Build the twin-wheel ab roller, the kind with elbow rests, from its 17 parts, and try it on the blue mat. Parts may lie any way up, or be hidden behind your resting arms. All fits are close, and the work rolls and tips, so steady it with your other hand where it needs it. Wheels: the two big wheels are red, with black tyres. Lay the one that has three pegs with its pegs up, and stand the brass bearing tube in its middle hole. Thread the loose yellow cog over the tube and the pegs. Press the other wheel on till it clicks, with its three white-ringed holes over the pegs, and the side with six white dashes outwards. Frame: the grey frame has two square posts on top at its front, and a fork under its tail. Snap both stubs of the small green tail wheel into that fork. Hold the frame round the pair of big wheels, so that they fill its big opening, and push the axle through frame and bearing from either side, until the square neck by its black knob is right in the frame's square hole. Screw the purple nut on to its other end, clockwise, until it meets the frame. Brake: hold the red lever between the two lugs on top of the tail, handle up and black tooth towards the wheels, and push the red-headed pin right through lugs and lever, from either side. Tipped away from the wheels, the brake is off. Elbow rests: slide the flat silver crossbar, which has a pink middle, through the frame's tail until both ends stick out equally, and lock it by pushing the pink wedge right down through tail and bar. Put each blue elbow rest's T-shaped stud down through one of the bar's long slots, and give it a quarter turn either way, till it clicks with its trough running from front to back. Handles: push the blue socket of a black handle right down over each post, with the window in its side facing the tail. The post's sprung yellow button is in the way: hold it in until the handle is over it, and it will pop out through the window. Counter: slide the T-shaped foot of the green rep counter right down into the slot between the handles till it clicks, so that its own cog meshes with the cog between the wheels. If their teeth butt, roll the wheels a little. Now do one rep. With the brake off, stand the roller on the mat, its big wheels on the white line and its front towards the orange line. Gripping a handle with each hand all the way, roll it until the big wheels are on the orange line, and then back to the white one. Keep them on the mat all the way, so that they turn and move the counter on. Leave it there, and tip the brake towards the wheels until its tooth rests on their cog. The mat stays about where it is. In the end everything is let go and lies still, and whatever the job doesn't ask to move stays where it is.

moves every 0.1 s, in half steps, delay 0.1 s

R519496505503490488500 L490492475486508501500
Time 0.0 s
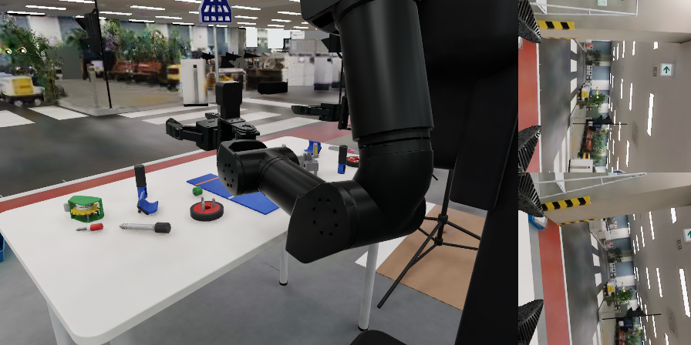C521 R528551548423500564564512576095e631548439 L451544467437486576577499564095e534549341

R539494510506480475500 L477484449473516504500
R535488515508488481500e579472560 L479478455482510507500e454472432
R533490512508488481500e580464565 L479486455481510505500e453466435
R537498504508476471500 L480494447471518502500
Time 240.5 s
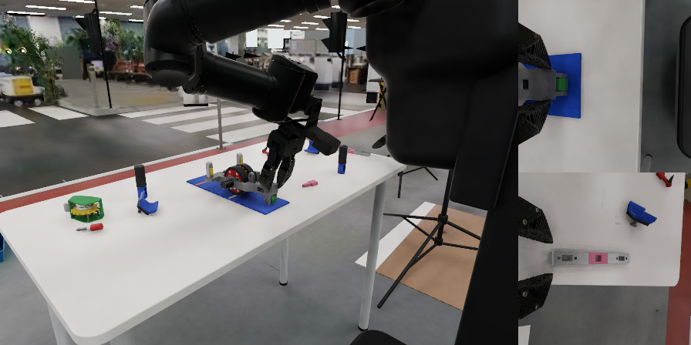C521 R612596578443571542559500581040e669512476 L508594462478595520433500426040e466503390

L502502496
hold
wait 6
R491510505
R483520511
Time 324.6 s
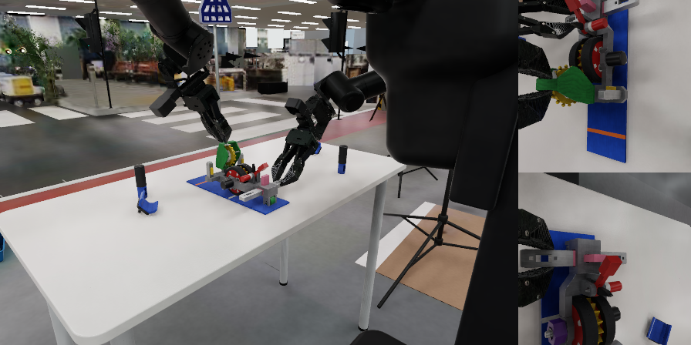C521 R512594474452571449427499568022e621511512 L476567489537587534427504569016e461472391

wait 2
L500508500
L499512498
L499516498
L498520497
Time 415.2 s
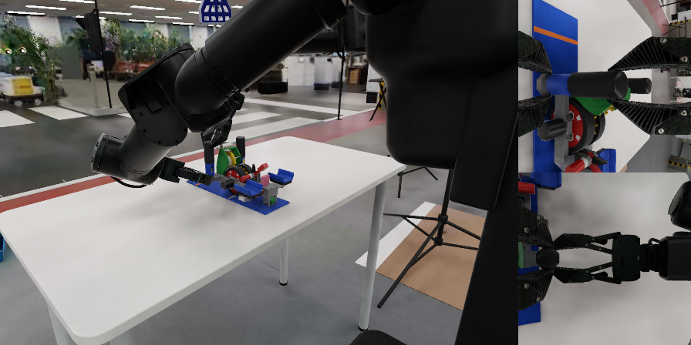C521 R464569481466587465428500569027e567494506 L465592481562544565572500431028e476522387

R501514502
R501510502
R501508502
R500506503
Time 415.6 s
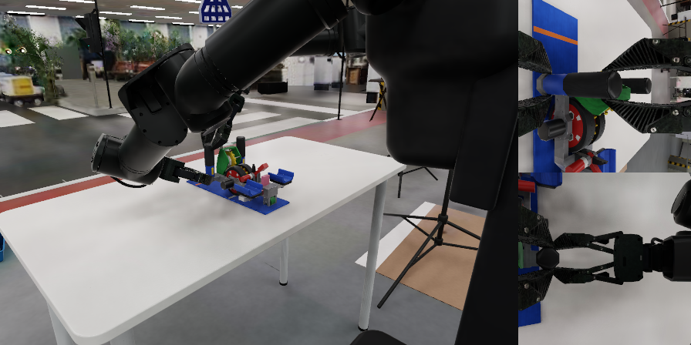C521 R464571481466587465428499570027e567495505 L465592481562544565572500431028e476522387

R500506503
R501504502
R501504502
R501504502
R501504502
R501504502
R501504502
R501504502
R501504502
R501504502
R501502502 L500500500500500500514
R500500500 L500500500500500500511
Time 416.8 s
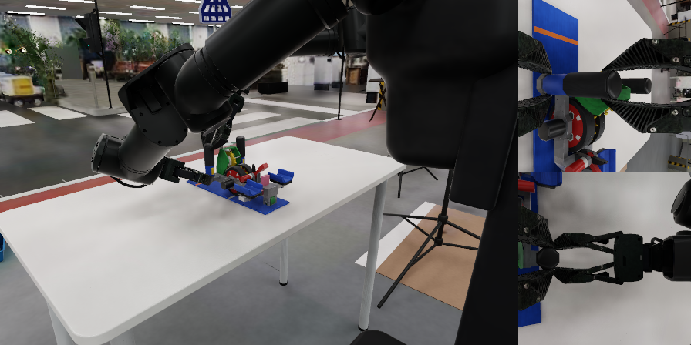C521 R464571481466587465428500570027e567495505 L465592481562544565572500431028e476522387

R500500500500500500514 L500500500500500500509
R502500499500498500511
R502500499500498500509 L499504498
R503500498 L499504498
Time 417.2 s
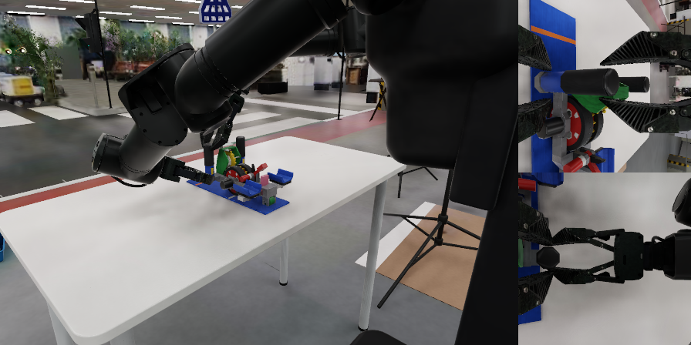C521 R464571481465587466428498569034e567495505 L466592481562543565572500431037e476522387

R502498496 L498504497
L498504497
hold
L484486480502496499500
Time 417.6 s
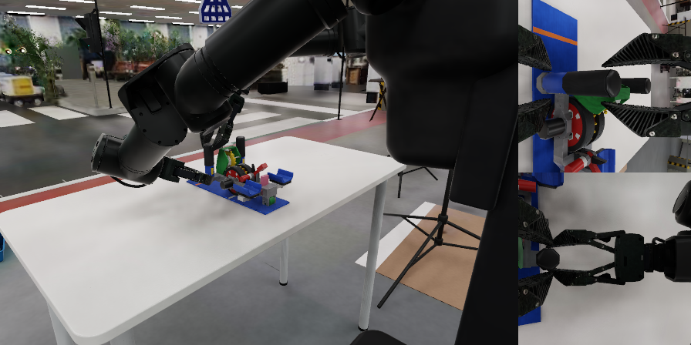C521 R464571481465587465428499569036e567495505 L465592481562544565573500431037e475522386

L464474462502492499500
L465478459500492500500
R512474511498504501500 L483480472504486499500
R522448521498506504500 L493478478506478498500
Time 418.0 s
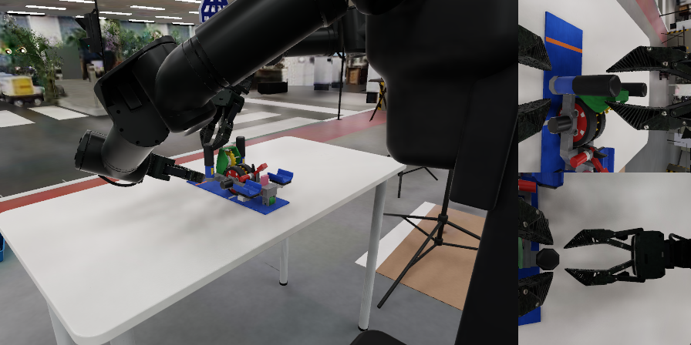C521 R465570481466587465428499569036e568495506 L459588476558543570577501436037e470520375

R517444528499506506500 L496484473503480498500
R524456527496516511505 L507474477505478496500
R534464527494526518505 L510466477509472495500
R549478533491530520500 L519464472509470495500
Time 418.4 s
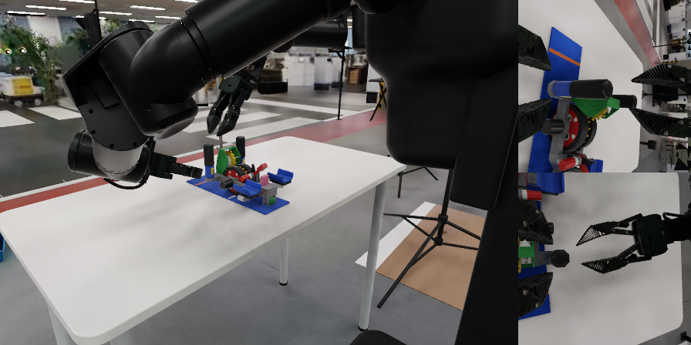C521 R469561485457584467435496576038e577494511 L457583472544539581587503451037e467516357

R555488530489528519500 L524466476506468495500
R559502529491528517500 L531464481506468495500
R558506531491530517500 L533464481509468495500
R560512527489528519500 L535468493509470495500
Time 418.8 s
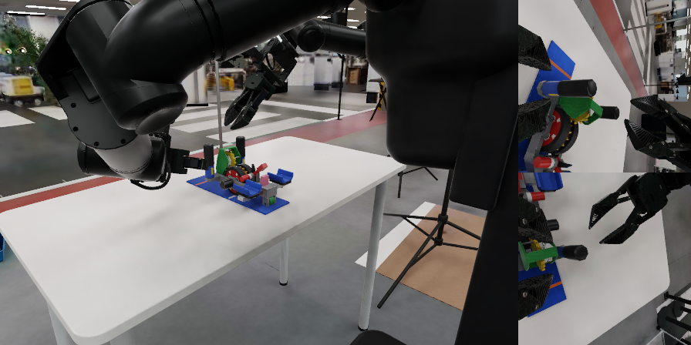C521 R478558492439575473453493588040e598501516 L460575468523533592597503475037e468511340

R558514528489528519500 L535470503508470494500
R561522528490530516500e609534480 L527484524506470495500
R560524527491530517500e604528473 L520500538506472495500
R538518513495518509500 L516506526505486496500
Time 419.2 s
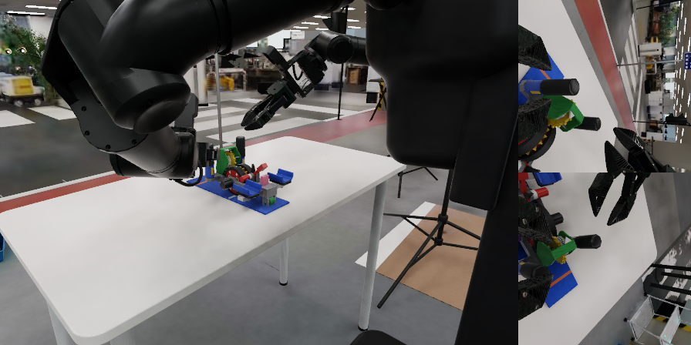C521 R489560497424563483473494596040e618507514 L463570471501527596600502498037e470510334

R534526514495514507500 L512506508
R524516517494518512500
R533530519493518508500
R520518509495510504500
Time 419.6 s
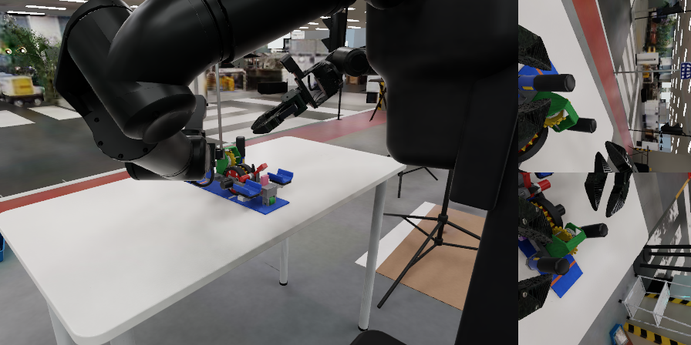C521 R494563501418557490486496599040e630509511 L465571474498526597600500502037e471512336

R502516506498508504500
R490512503498508507500
R490518500497508505500
R491518502497506502500
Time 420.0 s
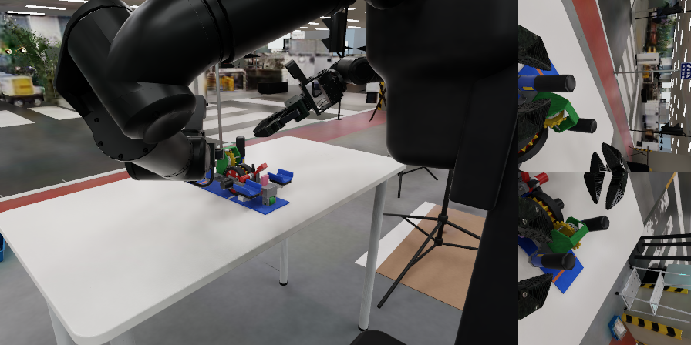C521 R495566502415553495492498600040e632511509 L465571474498526597600500502037e471512336

R490516500497506502500
R490514500498506504500
R492516499498506504500
R494512499
